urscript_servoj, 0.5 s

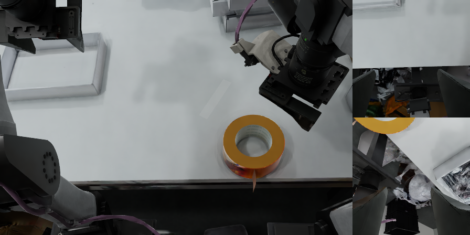R joints 23 78 80 -88 2 -31, 191 -176 203, 8 -1 -100, 81 -59 7, 62. L joints 11 86 109 -88 5 9, 270 275 305, 45 1 -89, 1 -100 0, 87. Camera -128 6 721, 51 10 -86, 5 -100 -9
servoj([0.3994, 1.3682, 1.4013, -1.5314, 0.0402, -0.5453]) # right
rq_move(73) # right
servoj([0.1913, 1.4925, 1.9073, -1.5327, 0.0794, 0.1612]) # left
rq_move(0) # left

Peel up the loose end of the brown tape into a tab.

servoj([0.3140, 1.3919, 1.5932, -1.6463, 0.0361, -0.6284]) # right
